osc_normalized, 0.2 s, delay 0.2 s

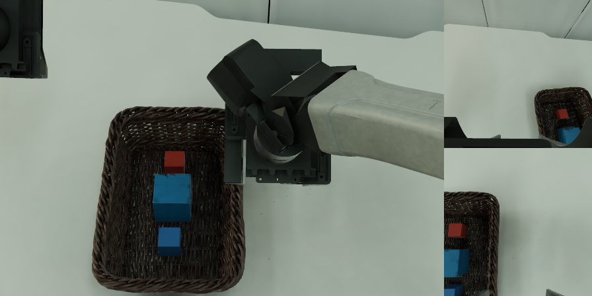R 286 -24 139, 53 5 -84, 10 -99 1, 74. L 320 288 259, 69 -6 -73, 0 -100 8, 49. Camera -220 -23 860, 60 8 -79, 13 -99 0

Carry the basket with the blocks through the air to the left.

[-0.008, -0.180, 0.028, 0.009, -0.023, 0.014, -0.99, -0.051, -0.059, -0.167, -0.103, 0.130, 0.006, -0.34]
